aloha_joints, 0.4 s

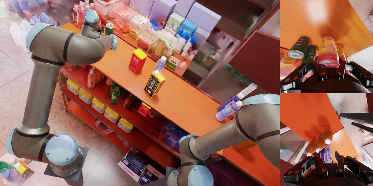R joints 7 -85 94 -88 -62 -112, 319 -744 1073, 44 23 -87, -46 89 0, 56. L joints 89 -46 77 -160 -83 -8, 879 450 923, 63 12 -77, -17 99 1, 74. Camera -169 152 1730, 59 -12 -79, 15 -95 26
[1.546, -0.810, 1.337, -2.793, -1.447, -0.135, 0.85, 0.125, -1.489, 1.632, -1.531, -1.080, -1.951, 0.64]

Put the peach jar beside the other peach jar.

[1.556, -0.762, 1.325, -2.827, -1.453, -0.127, 0.39, 0.125, -1.489, 1.632, -1.531, -1.080, -1.951, 0.64]
